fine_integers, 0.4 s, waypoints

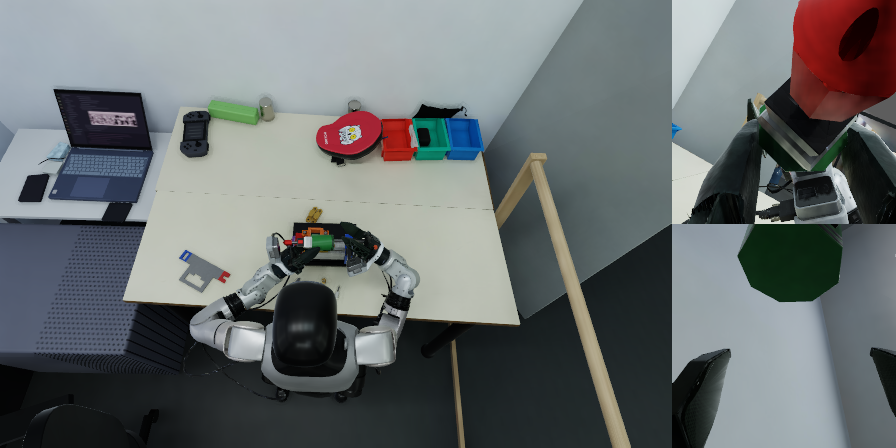R 282 -67 279, 31 82 48, -80 -5 59, 79. L 259 7 250, 39 -76 52, -88 -16 44, 40. Camera -155 -40 1126, 48 0 -88, 3 -100 2
28200,-6725,27874,-2872,12072,17440,7936,25863,697,24961,10746,-3037,13654,3995

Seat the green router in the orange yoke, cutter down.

28197,-6596,28323,-2710,11507,17755,7986,27206,290,27409,9406,-584,14289,0
